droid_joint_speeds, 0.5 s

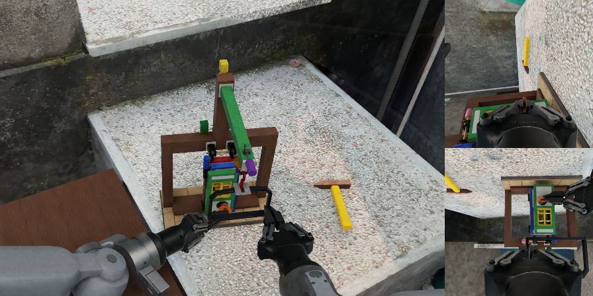R joints -119 -40 72 139 -71 -21 -63, 524 -160 209, 95 11 -29, -11 99 0, 5. L joints 155 57 -83 -94 0 10 -24, 614 -98 82, 58 -79 -18, -2 20 -98, 6. Camera 2 3 869, 71 -10 -69, -7 -100 7

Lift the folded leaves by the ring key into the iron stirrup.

[0.29, 0.29, 0.01, -0.05, 0.41, 0.58, 0.50, 1.00, -0.12, -0.07, -0.01, -0.16, -0.35, -0.11, 0.12, 1.00]
